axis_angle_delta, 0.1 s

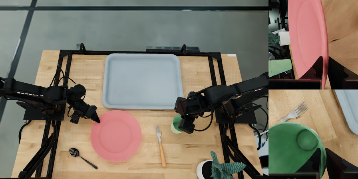R -61 -199 157, -1 24 -97, 92 -37 -10, 5. L -72 209 91, -50 -70 -50, 25 44 -86, 4. Camera -318 30 1043, 40 0 -92, 2 -100 0

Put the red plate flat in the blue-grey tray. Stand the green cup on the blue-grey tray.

right position: 2.3 0.4 0.4; rotation: 0.22 0.04 -0.98 4.5; gripper: 0.0
left position: 3.3 -1.4 0.5; rotation: 0.03 0.14 0.99 5.7; gripper: 0.0
